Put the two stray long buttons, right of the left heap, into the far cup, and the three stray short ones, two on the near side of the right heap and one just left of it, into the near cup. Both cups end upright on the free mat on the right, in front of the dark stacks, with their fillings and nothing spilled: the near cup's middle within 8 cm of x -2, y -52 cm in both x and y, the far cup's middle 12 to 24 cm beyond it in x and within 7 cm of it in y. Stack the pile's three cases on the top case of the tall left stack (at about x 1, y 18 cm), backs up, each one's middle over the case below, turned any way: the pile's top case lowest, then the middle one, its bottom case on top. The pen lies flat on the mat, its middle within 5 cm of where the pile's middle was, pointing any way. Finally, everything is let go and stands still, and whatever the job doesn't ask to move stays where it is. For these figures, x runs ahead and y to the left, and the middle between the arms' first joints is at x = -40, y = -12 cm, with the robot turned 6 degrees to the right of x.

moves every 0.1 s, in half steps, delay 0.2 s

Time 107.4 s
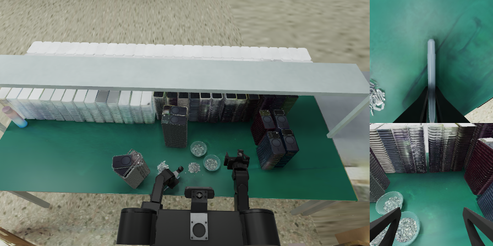C555 R574772389502540592600500498076e582781273 L484836365508599507569500428018e452781289

R367484485485488503477 L500422500508496493500
R368484483482488499491 L502400496517496486500
R370512484479486500500e459502534 L497382489521492482500
R382540486475484500500e480500532 L493370487521492482500
R425590491472482494500 L490366481526490482500e391476479
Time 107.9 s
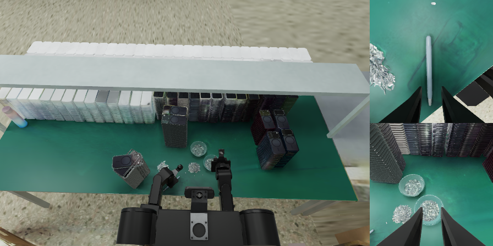C555 R548774383497556582600499505025e569783276 L484823363511599510569499428027e449781285

R462626498472486494500 L471372470528498490500e370464479
R488644498469488494500 L475396436526498482500
R500650496467490493500e542496518 L477414417526498482500
R511648497471490491500e546496528 L475448409519496483500e437460386
R508640502473488490500 L462468427517494489500e429448400
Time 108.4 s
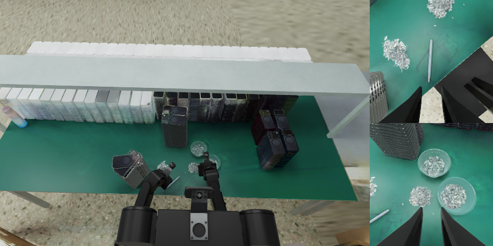C555 R533797381488573567599500517025e568783280 L480796355525592528574500433027e430776276

R501622498476490494500 L470482447509498496500
R500606496478492495500 L486488463506498494500
R504574497484494496500 L496486486506498494500
R504550500490496497500e516496525 L493490492e480486496
R505524503e515496518 L498490499e482490504
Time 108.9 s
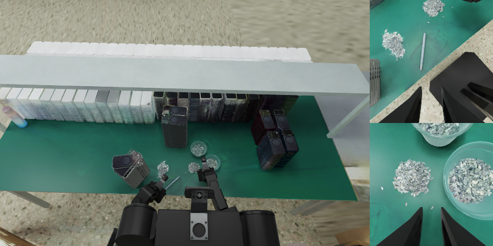C555 R534825381487585552597500524025e573782285 L474792341532587538577500436027e420768257

R507510504 L499492497
R504504505 L510490499
R503502504 L508490498
R503502504 L510490499
R503502504 L507490499
R503500504 L507490499
R503500504 L507490499
L507492499
L507490499
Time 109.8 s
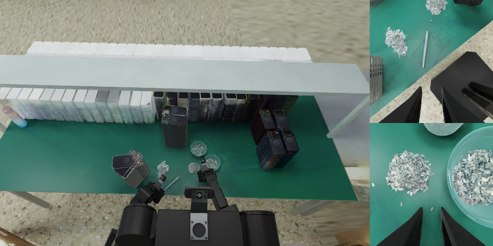C555 R534829381487586549597500526025e575782287 L472792341530587538577501437027e417767256

L505492498
L507494499
L504494500
L504494500
L505494498
L505494498
L504494500
L505494498
L504494500
L504494500
R498508499 L504494500
R498514499 L504494500
R498520499 L504494500
R496520498 L504496500
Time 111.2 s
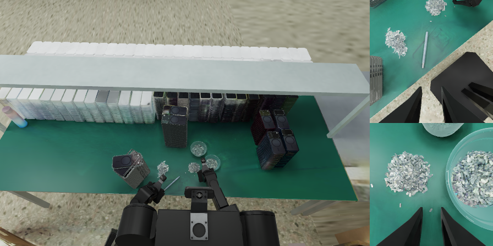C555 R534830381487586549597499526025e575782288 L473791341531587539577501436027e417767256

R496516500502500501500 L503496499
R494514499
R496514495
R495514493497500501500e508498507
R496512491496500500500e508498507
